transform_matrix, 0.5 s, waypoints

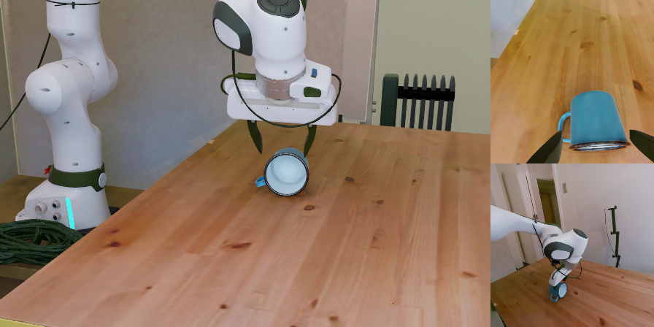R 496 -99 94, -5 48 -87, 100 6 -3, 84. Camera 726 -1321 466, -23 92 -31, 97 24 0
matrix: -0.044 0.998 -0.054 0.496 0.872 0.064 0.485 -0.099 0.487 -0.026 -0.873 0.094; gripper: 0.084

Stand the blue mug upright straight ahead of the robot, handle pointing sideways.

matrix: -0.077 0.994 -0.072 0.498 0.784 0.105 0.612 -0.089 0.616 -0.009 -0.788 0.089
